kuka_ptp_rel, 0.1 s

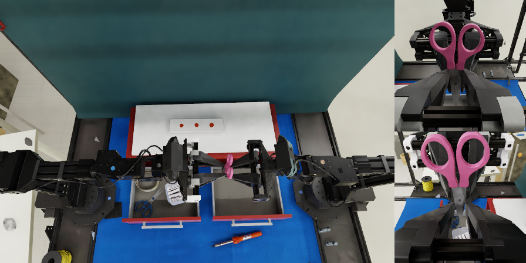R joints 0 -27 28 3 7 -2, -2 -47 409, 0 99 -13, 100 0 -1, 12. L joints 0 -12 11 -2 8 3, -4 -34 431, 1 -99 -13, -100 0 -1, 16. Camera -158 30 1012, 41 0 -91, -2 -100 0

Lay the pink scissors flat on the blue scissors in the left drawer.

R: PTP_REL {A1 0.10, A2 0.00, A3 -0.23, A4 0.00, A5 0.41, A6 -0.30}
R: GRIP(45.1)
L: PTP_REL {A1 0.19, A2 0.11, A3 -0.06, A4 -0.32, A5 -0.01, A6 0.08}
L: GRIP(3.1)
